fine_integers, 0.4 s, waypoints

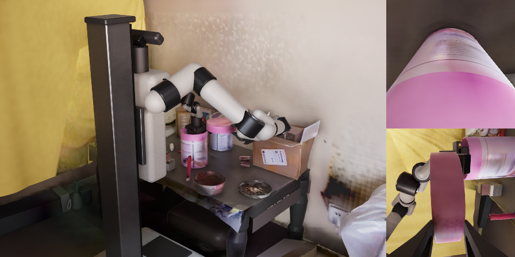R 408 -124 258, 8 99 -13, -1 -13 -99, 32. L 455 125 119, 1 1 -100, -100 1 -1, 29. Camera -1063 -1122 905, 72 60 -34, 64 -77 0
40807,-12426,25770,-17023,723,-637,3224,45545,12502,11944,-22083,22211,-15,2906

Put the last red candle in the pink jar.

40794,-12368,25819,-17039,702,-690,0,45090,12486,19959,-22154,22176,62,3116
